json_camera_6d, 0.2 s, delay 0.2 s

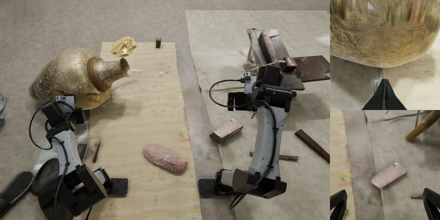R 306 -26 759, 1 4 100, 100 2 -1, 98. L -410 2 886, -11 -36 93, 99 -11 7, 0. Camera 950, 0 -51 -86
{"right": {"position": [0.306, -0.026, 0.759], "rotation": [0.024, -0.999, 0.037, 1.000, 0.023, -0.012], "gripper": 0.098}, "left": {"position": [-0.410, 0.002, 0.886], "rotation": [-0.071, -0.927, -0.367, 0.992, -0.105, 0.074], "gripper": 0.000}}

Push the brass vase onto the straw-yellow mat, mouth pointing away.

{"right": {"position": [0.306, -0.026, 0.759], "rotation": [0.024, -0.999, 0.037, 1.000, 0.023, -0.012], "gripper": 0.098}, "left": {"position": [-0.416, 0.001, 0.895], "rotation": [-0.077, -0.909, -0.409, 0.991, -0.114, 0.069], "gripper": 0.000}}
